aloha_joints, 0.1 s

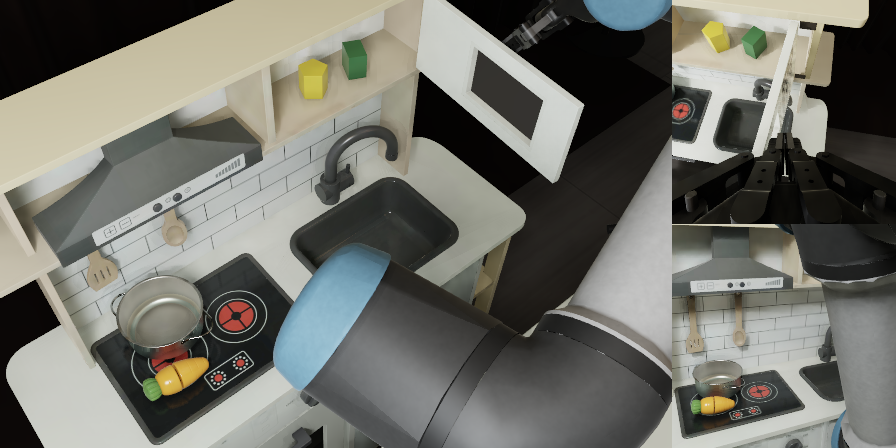R joints -256 -112 93 -73 -57 -85, 340 -243 385, 54 10 -84, 18 -98 0, 1. Camera -91 380 914, 50 -40 -77, -62 -78 0
[-4.462, -1.954, 1.615, -1.275, -0.993, -1.482, 0.01]

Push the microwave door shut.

[-4.443, -2.023, 1.676, -1.321, -0.979, -1.394, 0.00]
